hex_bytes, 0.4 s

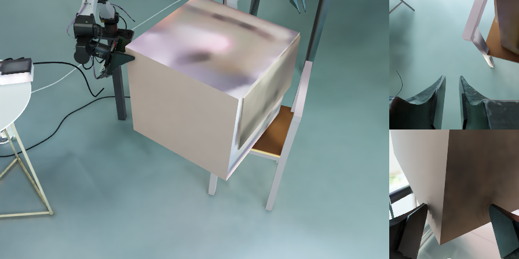R -204 974 1308, 95 31 -8, 4 13 99, 87. L 500 937 1609, 27 46 -85, -91 42 -6, 19. Camera 1802, 3 73 68, 100 -4 0

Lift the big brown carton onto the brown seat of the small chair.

7FC71393C7E8830775001800800800800800800C64
